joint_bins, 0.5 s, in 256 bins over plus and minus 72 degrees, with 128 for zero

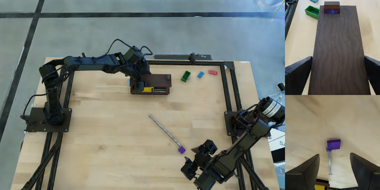R joints 51 104 62 -50 33 -86, -163 -194 61, 39 39 -83, -71 70 -1, 43. L joints 31 110 74 -13 20 23, 194 -2 112, 1 -71 -71, -100 0 -1, 70. Camera -311 15 1023, 42 1 -91, 2 -100 0

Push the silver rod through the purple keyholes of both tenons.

121 132 119 146 128 120 142 128 128 128 128 128 128 180
